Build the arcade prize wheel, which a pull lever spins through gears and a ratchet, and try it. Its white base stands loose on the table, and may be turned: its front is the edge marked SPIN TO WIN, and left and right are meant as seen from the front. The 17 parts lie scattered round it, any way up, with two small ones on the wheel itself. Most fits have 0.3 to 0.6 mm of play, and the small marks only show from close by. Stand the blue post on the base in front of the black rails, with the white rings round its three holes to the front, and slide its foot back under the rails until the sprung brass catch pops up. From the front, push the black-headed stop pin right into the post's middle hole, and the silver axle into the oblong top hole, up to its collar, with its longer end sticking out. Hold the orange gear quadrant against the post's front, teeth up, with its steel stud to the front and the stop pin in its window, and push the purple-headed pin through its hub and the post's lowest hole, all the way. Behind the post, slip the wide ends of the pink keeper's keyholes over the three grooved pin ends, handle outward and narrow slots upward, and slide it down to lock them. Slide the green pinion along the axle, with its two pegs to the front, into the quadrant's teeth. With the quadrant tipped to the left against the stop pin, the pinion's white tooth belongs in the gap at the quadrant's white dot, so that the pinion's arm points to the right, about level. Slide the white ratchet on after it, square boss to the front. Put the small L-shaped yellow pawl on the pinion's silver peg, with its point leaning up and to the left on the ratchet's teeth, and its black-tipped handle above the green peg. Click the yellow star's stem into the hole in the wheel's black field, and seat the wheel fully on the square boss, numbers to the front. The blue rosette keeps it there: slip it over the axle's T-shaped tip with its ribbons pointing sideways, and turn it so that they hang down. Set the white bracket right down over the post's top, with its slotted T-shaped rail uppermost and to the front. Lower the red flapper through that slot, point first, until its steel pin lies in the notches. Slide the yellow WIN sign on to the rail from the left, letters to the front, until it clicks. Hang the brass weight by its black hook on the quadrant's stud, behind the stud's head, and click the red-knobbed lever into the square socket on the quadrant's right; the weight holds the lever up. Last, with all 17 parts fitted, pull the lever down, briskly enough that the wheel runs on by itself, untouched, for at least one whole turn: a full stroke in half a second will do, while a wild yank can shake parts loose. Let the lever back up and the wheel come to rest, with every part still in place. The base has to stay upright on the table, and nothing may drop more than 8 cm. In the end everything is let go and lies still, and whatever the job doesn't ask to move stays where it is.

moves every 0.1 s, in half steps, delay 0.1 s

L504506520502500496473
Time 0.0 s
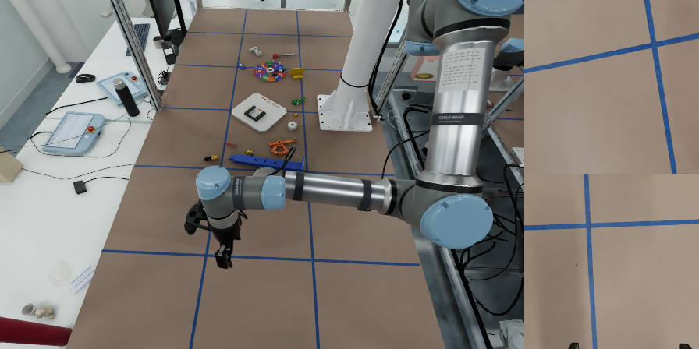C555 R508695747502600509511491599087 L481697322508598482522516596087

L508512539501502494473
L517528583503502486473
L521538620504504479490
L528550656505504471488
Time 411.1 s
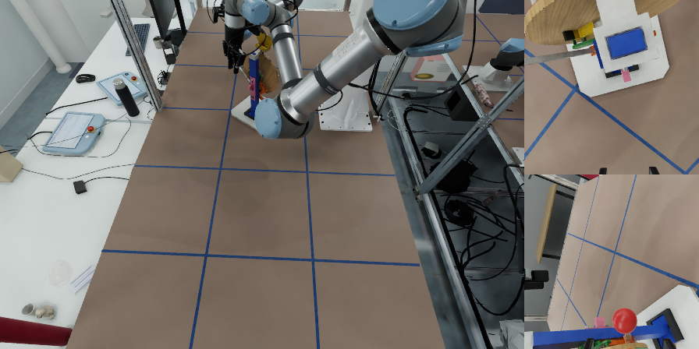C555 R471677566505554416477583552063 L472668510489599493559501419039

hold
hold
hold
hold
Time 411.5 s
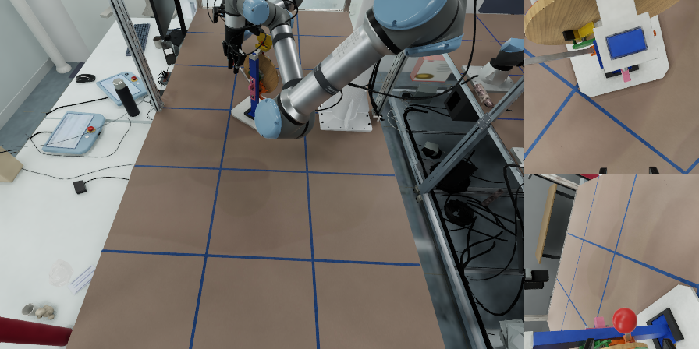C555 R471677567505554416477583552063 L472668510489599493559501419039

hold
hold
hold
hold
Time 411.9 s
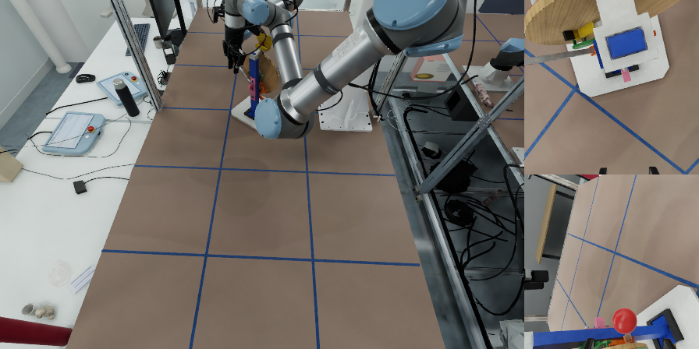C555 R471677567505554416477583552063 L472668510489599493559501419039

hold
hold
hold
hold
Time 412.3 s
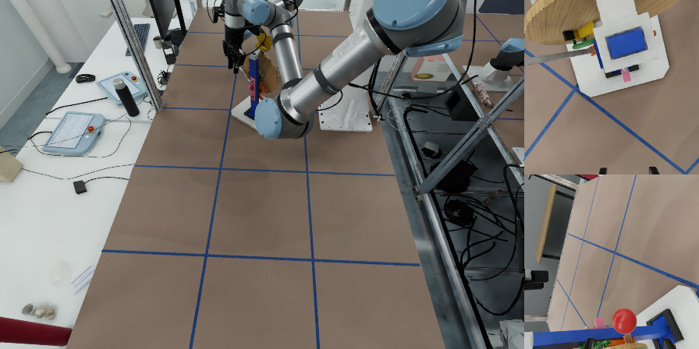C555 R471677567505554416477583552063 L472668510489599493559501419039

done
